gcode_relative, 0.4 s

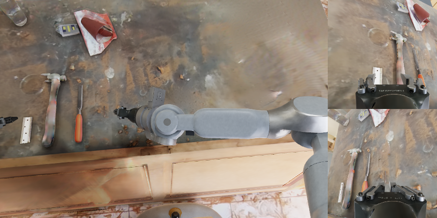R 469 186 77, 43 55 -71, 0 -79 -62, 12. L 460 542 108, 50 -37 -78, -1 -90 43, 63. Camera 106 58 973, 37 -4 -93, -10 -100 0

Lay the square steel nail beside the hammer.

M2
